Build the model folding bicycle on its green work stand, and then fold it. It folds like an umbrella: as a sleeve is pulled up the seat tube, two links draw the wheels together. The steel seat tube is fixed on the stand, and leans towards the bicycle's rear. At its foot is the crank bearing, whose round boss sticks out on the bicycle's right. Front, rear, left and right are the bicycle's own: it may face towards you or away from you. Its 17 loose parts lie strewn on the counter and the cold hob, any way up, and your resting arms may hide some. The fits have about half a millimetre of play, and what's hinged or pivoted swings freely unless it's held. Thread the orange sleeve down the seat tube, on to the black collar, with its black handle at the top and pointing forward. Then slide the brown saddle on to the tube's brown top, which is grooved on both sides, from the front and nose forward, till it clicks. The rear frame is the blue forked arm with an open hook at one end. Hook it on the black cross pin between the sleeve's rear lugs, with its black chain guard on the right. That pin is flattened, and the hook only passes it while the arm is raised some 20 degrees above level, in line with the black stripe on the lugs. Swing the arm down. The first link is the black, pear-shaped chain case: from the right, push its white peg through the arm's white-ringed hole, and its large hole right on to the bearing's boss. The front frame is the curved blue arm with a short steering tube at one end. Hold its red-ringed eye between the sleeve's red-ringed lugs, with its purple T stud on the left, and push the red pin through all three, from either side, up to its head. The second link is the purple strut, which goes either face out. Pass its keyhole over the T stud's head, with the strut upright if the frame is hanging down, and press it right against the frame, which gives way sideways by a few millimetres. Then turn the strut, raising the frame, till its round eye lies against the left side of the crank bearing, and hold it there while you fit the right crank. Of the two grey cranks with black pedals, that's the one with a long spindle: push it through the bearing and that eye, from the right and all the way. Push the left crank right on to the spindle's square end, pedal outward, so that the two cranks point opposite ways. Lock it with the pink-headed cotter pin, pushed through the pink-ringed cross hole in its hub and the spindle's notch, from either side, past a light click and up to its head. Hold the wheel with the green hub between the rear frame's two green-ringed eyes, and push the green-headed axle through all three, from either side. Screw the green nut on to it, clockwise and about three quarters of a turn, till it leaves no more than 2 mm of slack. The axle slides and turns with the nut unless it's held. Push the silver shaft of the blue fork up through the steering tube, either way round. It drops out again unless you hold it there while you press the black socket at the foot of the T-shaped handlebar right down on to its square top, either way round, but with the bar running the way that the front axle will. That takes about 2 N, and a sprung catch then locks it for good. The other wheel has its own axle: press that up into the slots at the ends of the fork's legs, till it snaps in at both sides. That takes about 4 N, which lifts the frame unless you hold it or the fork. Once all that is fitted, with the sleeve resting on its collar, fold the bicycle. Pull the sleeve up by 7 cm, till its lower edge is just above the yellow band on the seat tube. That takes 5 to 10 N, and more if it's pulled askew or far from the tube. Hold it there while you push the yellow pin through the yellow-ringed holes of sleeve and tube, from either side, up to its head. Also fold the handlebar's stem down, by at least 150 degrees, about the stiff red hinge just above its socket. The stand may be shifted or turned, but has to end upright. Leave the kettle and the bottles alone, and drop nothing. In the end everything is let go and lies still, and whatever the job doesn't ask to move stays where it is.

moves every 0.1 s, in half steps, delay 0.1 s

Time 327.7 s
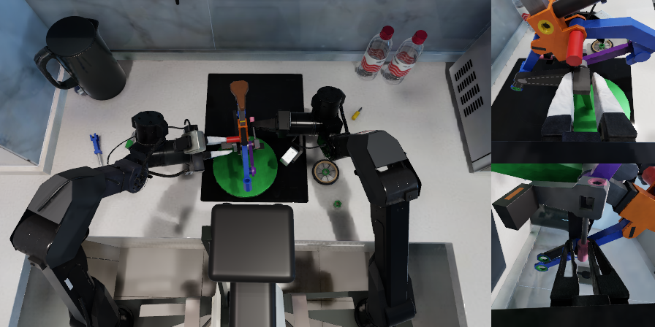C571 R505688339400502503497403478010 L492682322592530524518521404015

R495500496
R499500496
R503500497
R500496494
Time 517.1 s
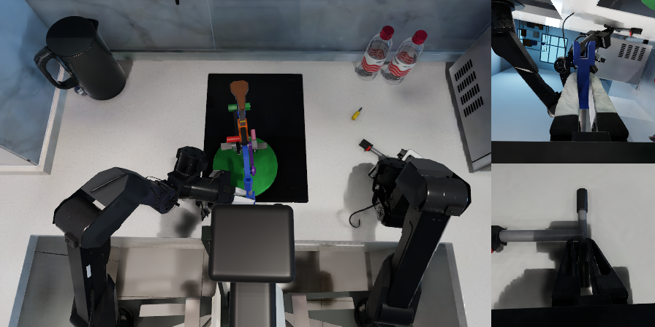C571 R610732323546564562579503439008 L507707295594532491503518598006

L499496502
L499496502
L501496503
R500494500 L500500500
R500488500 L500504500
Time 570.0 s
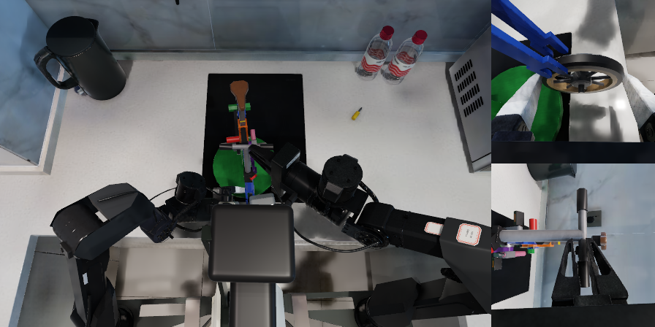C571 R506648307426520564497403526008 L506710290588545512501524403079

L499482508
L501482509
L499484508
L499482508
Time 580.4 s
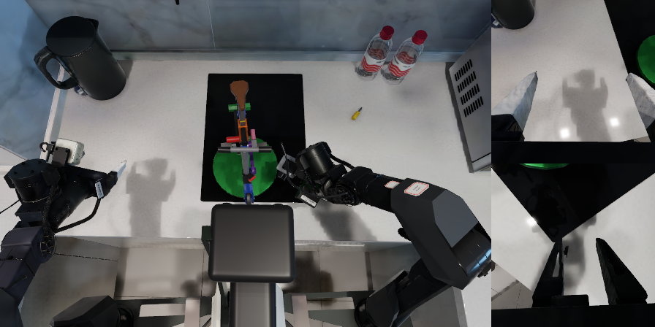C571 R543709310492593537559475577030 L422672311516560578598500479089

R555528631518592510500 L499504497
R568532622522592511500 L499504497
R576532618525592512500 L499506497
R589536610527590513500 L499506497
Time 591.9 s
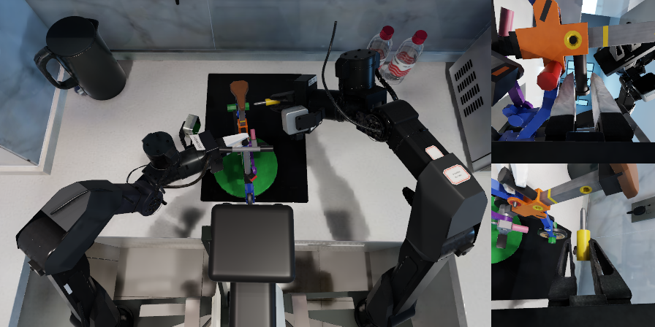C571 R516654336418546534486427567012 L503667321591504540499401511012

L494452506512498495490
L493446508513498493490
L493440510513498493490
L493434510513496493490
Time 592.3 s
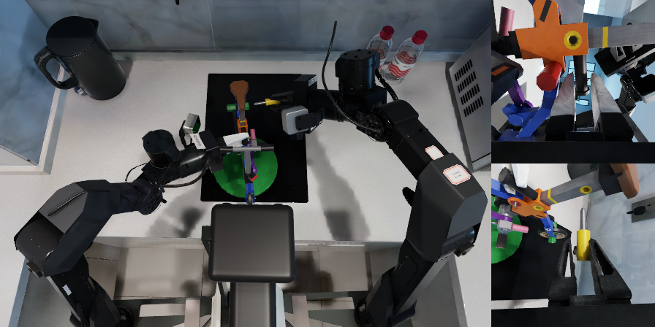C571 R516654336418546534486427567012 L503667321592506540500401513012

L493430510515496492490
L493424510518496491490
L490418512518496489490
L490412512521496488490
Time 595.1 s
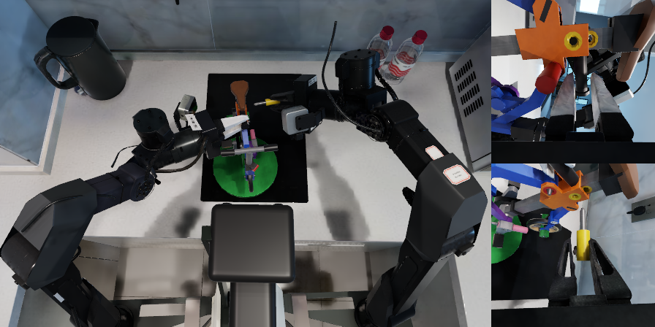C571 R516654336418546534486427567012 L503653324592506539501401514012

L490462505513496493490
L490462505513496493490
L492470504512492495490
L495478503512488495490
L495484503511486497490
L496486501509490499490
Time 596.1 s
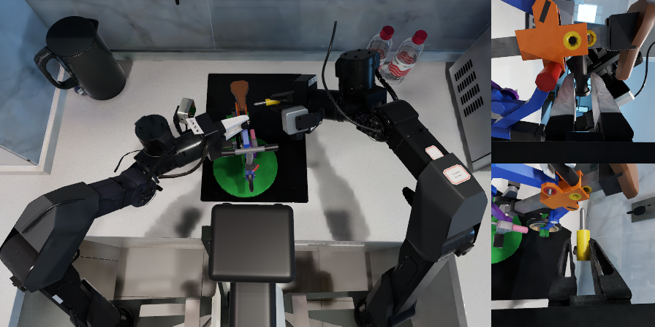C571 R516654336418546534486427567012 L503653324589505545500401511012

L494462505508498496490
L494464505509498497490
L494464505510498495490
L494464505510496495490
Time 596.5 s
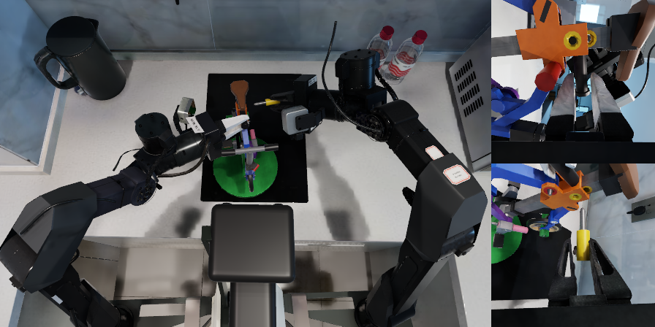C571 R516654336418546534486427567012 L503653324589507545501401513012

L494464505510496495490
L494464505510498495490
L494464505511498493490
L494464505513498493490
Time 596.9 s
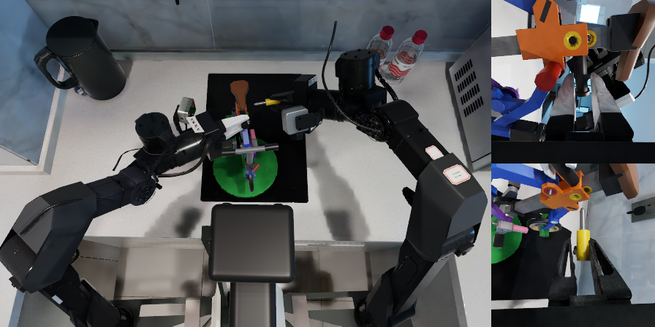C571 R516654336418546534486427567012 L503653324589507545502401513012

L494464505513498493490
L494464505511498493490
L494464505511498493490
L495472503511496493490
L495478503511494493490
L495478503510494495490
L494470505510496495490
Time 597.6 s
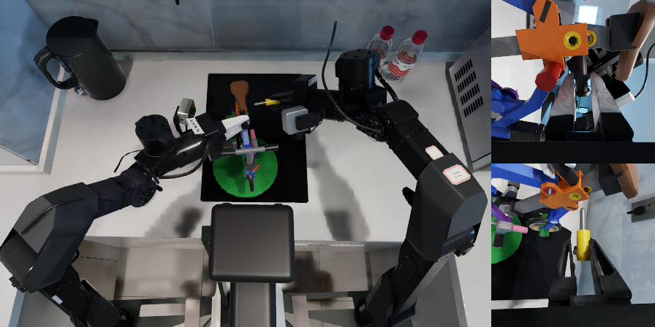C571 R516654336418546534486427567012 L503653324589506546500401512012

L494460506510498495490
L494458506510498495490
L494456506510498495490
L492454506511496493490
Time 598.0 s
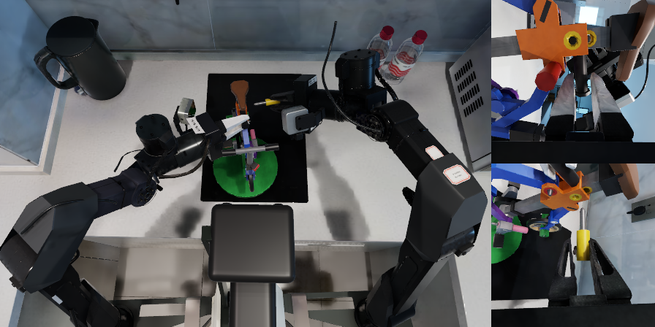C571 R516654336418546534486427567012 L503653324588507546501401512012

L492454506513496493490
L492454504513498493490
L492454504513498493490
L492454504513498492490
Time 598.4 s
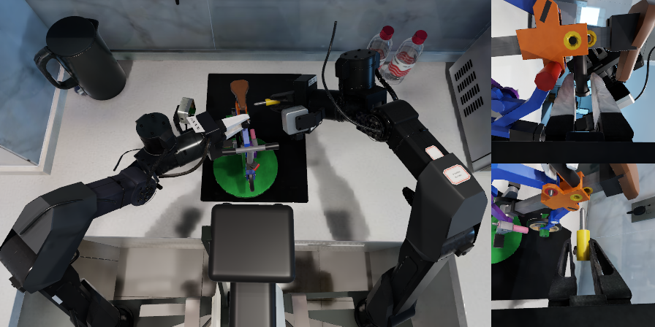C571 R516654336418546534486427567012 L503653325588508546501401513012

L492454504513498492490
L492454504513496492490
L492454504513496492490
L492454504513498492490
L492454504513498492490
L492454504513498492490
L493462502513496492490
L493470502513496492490
L495472503513496493490
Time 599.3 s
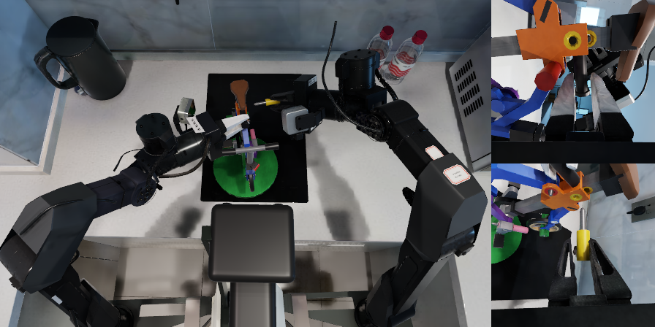C571 R516654336418546534486427567012 L503653324588507546501401513012

L494462506513496493490
L491454508513496493490
L491448508513496492490
L491446508513496492490
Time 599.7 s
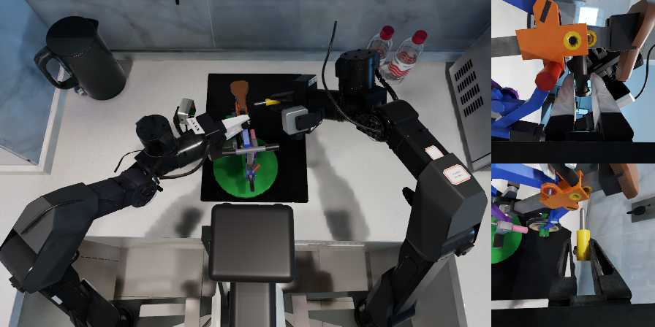C571 R516654336418546534486427567012 L503653324588506547501401512012

L491442508513498492490
L491442508513498492490
L491444508516496490490
L492444506516496490490
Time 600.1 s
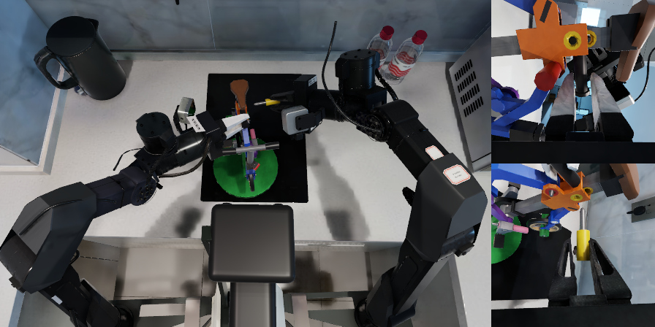C571 R516654336418546534486427567012 L503653325588508547502401514012

L492444504516498490490
L492444506516498490490
L492444506516496490490
L490444505516496490490
L492444504516498490490
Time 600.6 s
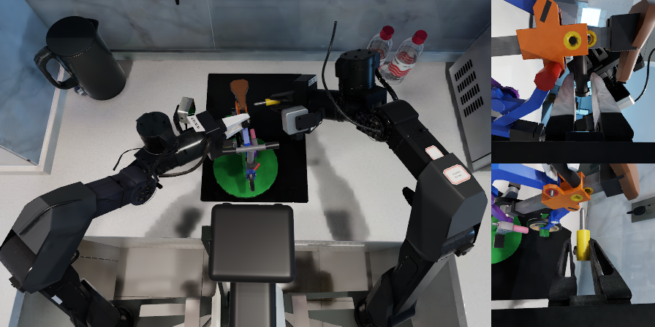C571 R516654336418546534486427567012 L503653325588508547502401514012

L492444504516498490490
L492444504516496490490
L490444505522496490490
L488444505526496491490
L488444505530496493490
L485442508530496493490
L487442508526496491490
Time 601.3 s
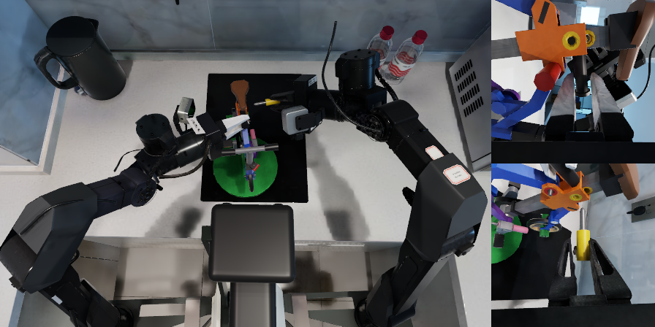C571 R516654336418546534486427567012 L503653324588507546503400509012

L487442508522496490490
L489442509522496490490
L489442509520496490490
L489442509520496490490
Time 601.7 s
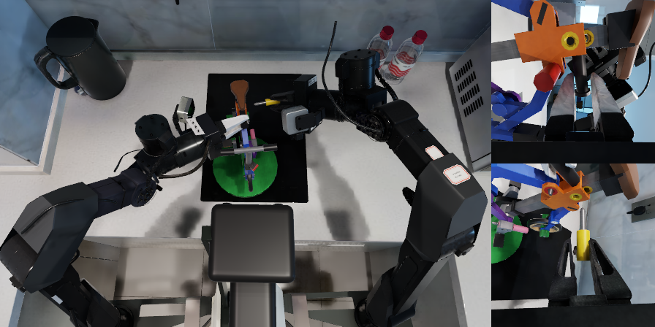C571 R516654336418546534486427567012 L503653324588506546503400507012

L489442507520494490490
L489442507519494491490
L489442507519496491490
L489442507519496491490
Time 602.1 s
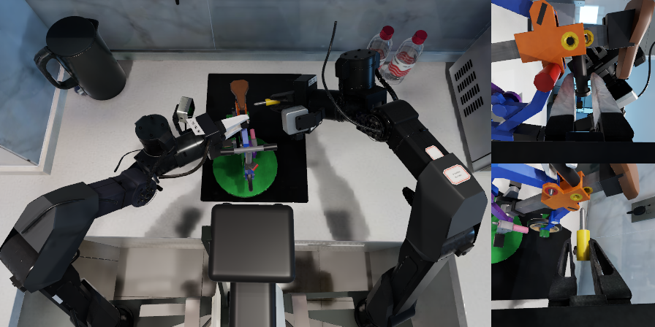C571 R516654336418546534486427567012 L503653325588506546503400507012

L489442507518496491490
L489442507518496491490
L489442507518496491490
L487440508520494490490
L485438508520494490490
L482438509516494488490
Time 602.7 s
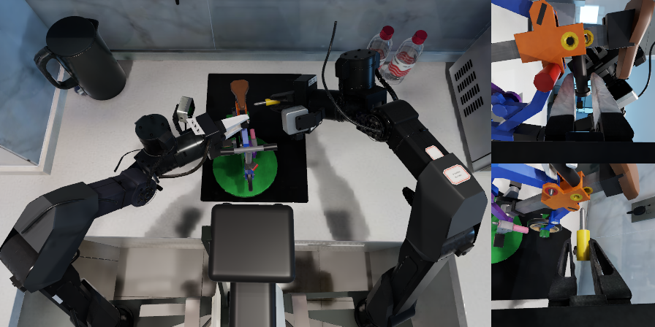C571 R516654336418546534486427567012 L503653325588506546503400507012

L481436509513494485490
L481434509516494488490
L481434509524494491490
L478434510520492490490
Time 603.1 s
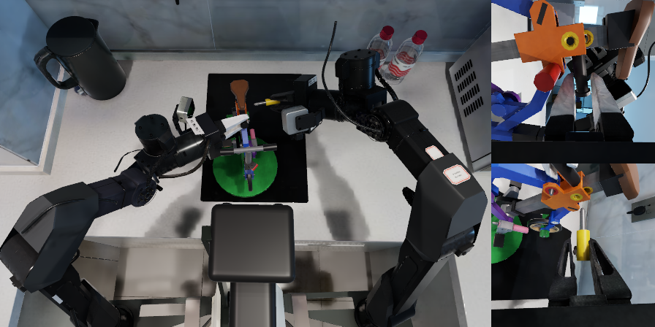C571 R516654336418546534486427567012 L503652325588505546502400507012

L477434512514492488490
L481444509513494492490
L483452507518494495490
L484458505514494494490
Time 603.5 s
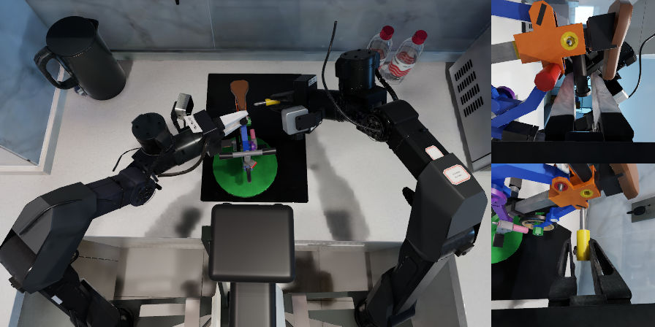C571 R516654336418546534486427567012 L503649325588502547500400504012

L484460503511494493490
L484460503511494493490
L484460505511496493490
L484460505511496493490
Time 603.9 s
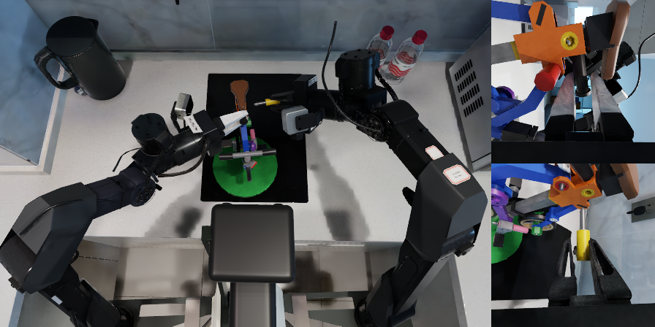C571 R516654336418546534486427567012 L503649325588502547500400504012

L484460503512496495490
L484460505512496495490
L484460505511496493490
L484460503511496493490
L484462503512494495490
L484462503512494495490
L484462503510496495490
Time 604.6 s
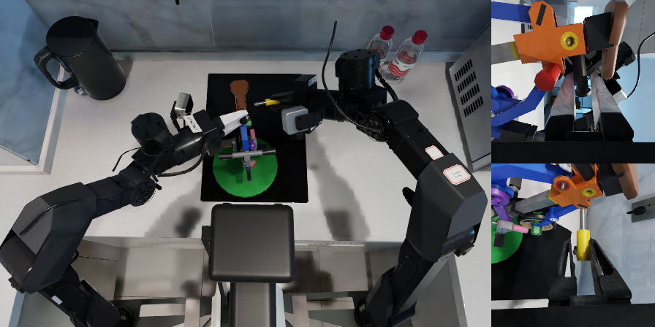C571 R516654336418546534486427567012 L503649325588502547500400504012

L484462503510496495490
L484462503510496495490
L484462503511496493490
L484462503511496493490
L484462503510496495490
L484462503512496495490
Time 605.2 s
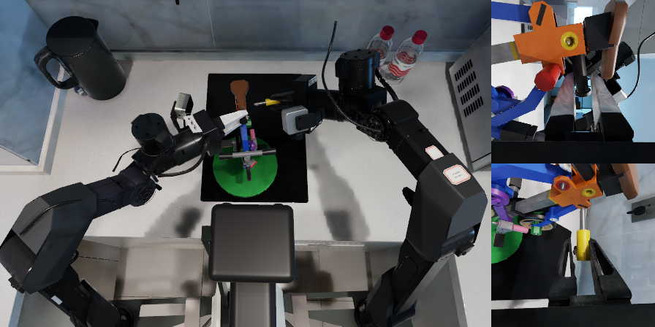C571 R516654336418546534486427567012 L503649325588501547500400504012

L484462503510496495490
L486468504510496495490
L486476504509496497490
L486476504509496497490
L486474504509496497490
L486474504508496496490
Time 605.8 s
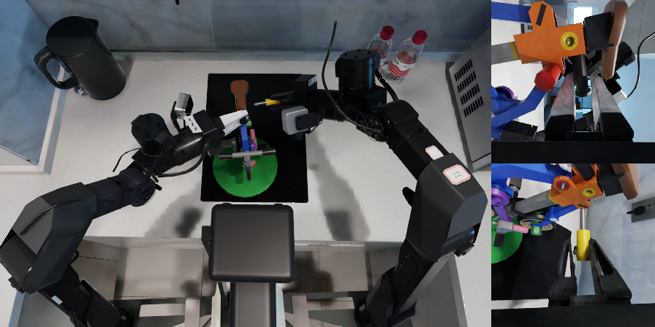C571 R516654336418546534486427567012 L502649325588501547500400503012

L486474504508496496490
L486474504509496497490
L486474504509496497490
L486474504508496496490
L486474504508496496490
L486474504508496496490
L488474505508496496490
L488474505508496496490
L489482503507496498490
L491488503507498498490
L491488503507498498490
L491486503505498497490
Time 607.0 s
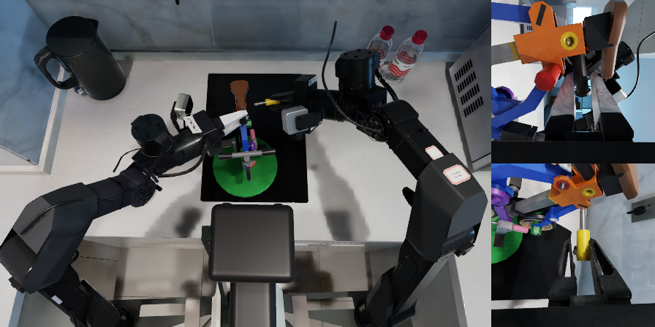C571 R516654336418546534486427567012 L502649325588500548499400503012

L491486503505496497490
L491486503504496499490
L491486503
L491486503
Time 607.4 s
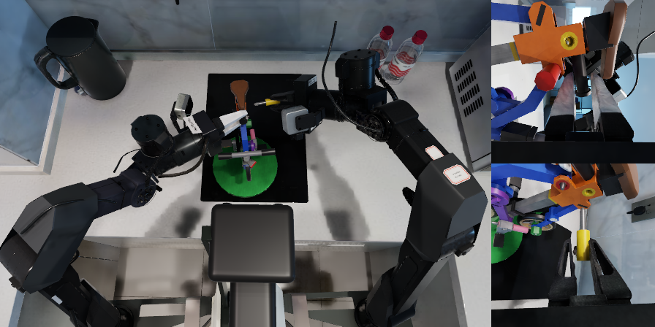C571 R516654336418546534486427567012 L502649325588500548499400502012

L491486503
L491486503
L491488503
L491486503
L493496502504498499490
L498506499502500501490
L498504499
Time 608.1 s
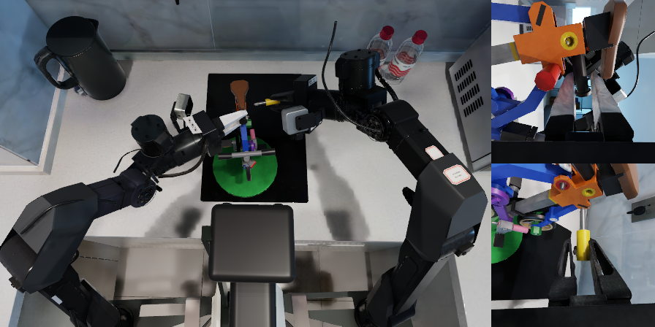C571 R516654336418546534486427567012 L502649325588500548499400502012

L497502501
hold
L497504501
L497504501
L497504501
L497504501
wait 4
R494500498
R489500496498504499490
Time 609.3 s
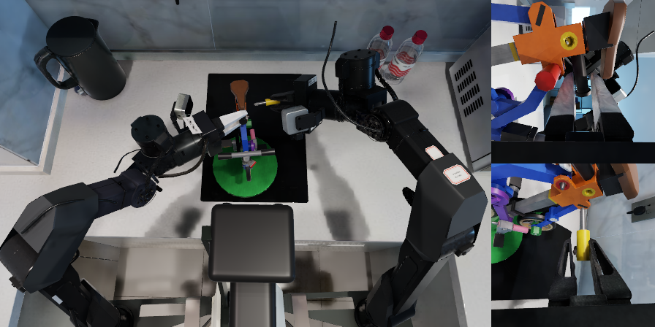C571 R516654336418546534486427566012 L502649325588499548498400502012

R485498495
R485494495500504500490
R490494499
R492494498
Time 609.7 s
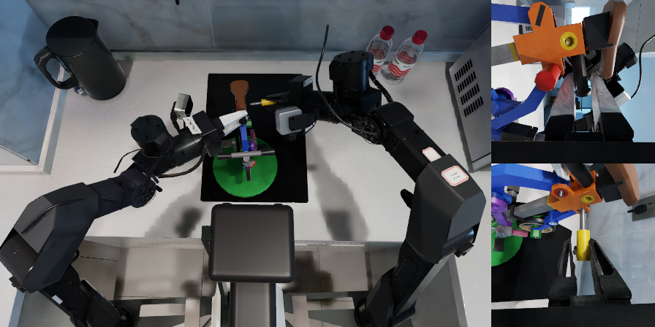C571 R514654336419547536488427567012 L502649325588499548498400502012

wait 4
L497498501498498499490
L496498501494498498490
L493496502493498496490
L493496502491498495490
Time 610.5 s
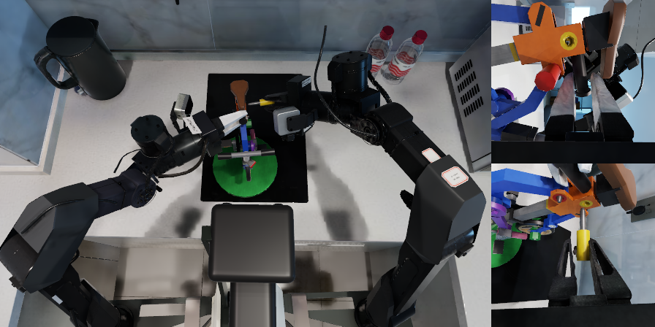C571 R513653335419547536488427567012 L502649325588499548498400502012

L493496502493498496490
L493496502
L493496502
L493496502
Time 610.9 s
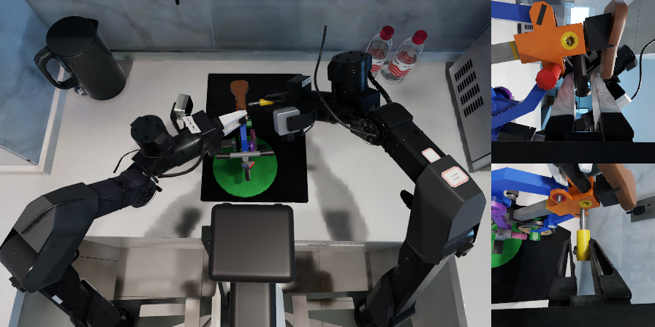C571 R513653335419547536488427567012 L502649325588499547497400504012

L493496502
L493496502
L493496502
L493496502
L495496503
L495496503
L495500503
L497504501496498501490
L497506501
L500506500
L499504502
L497504501
L497506501
L499506502
L499506502
L497506501
L497504501
L499504502
L499504502
L497506501
L500506500
L502506501
L503508499494500500490
L503508499494500500490
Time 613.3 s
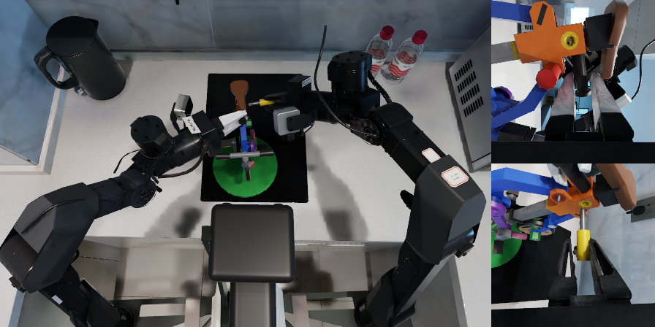C571 R513653335419547536488427567012 L502649325588499548497400504012

L503508499
L503508499
L503508499
L503508499
L503508499
L503506499
L503506499
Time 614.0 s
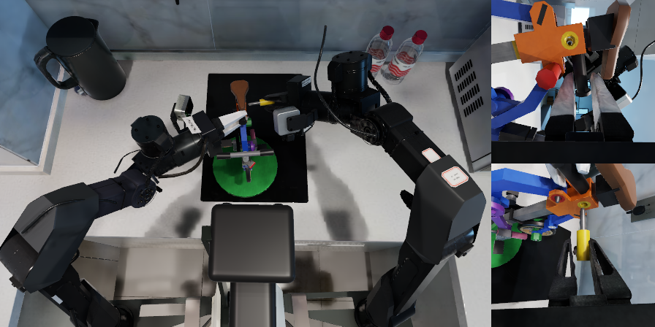C571 R513653335419547536488427567012 L502649325588500548497400505012

hold
L503504499
L503504499
L503504499
hold
R498502499499502502490
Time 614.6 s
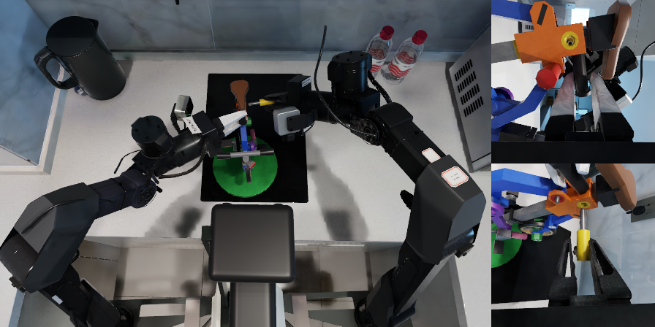C571 R513653335419547536488427567012 L502649325588500548497400505012

R496504499499506504490
R496504499
R497502497
R501498498
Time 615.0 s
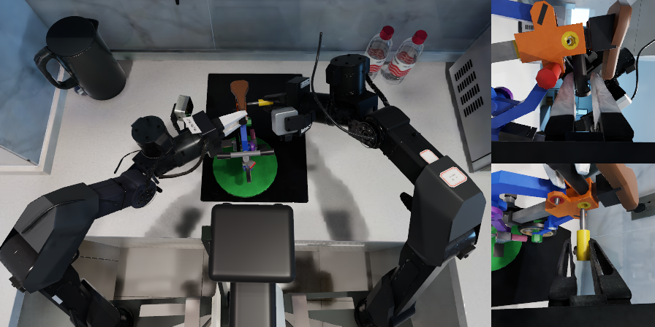C571 R513654336420546538491427568012 L502649325588500548497400505012

hold
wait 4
R498500499501502503490
R496500501
R494502498
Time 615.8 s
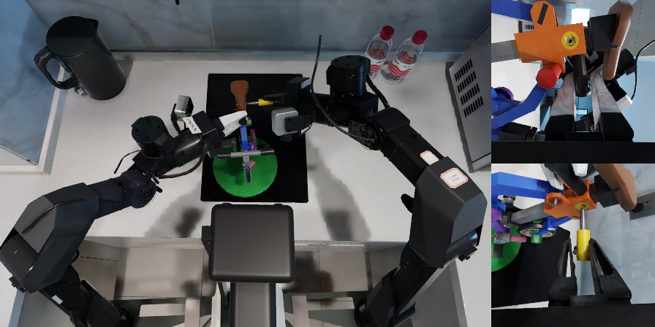C571 R513654335419545539492427568012 L502649325588500548497400506012

R496500501
R496502499
R496502499
R495502496
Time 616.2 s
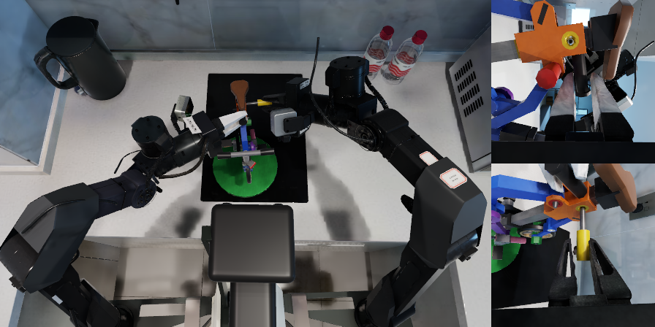C571 R512654335419544539492427568012 L502649325588500548497400506012

R495500496
R497500497
R496498499
R496500499
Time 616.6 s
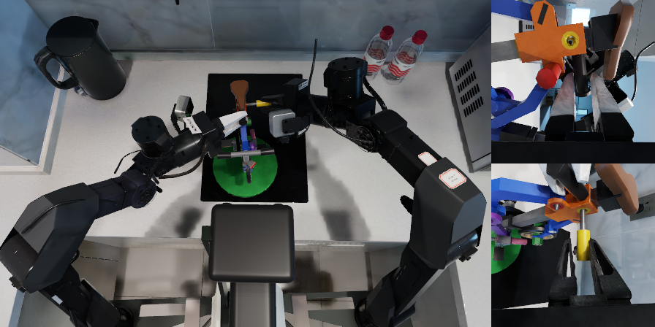C571 R512654335420545539492427568012 L502650325588500548497400506012

R494502498
R489502501
R485500501
R487500500
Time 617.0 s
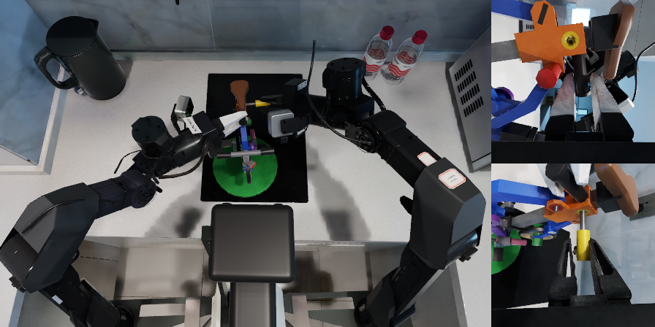C571 R511654335420545540493427568012 L502650325588500548497400506012

R485500500
R482500498
R478500497
R477502499
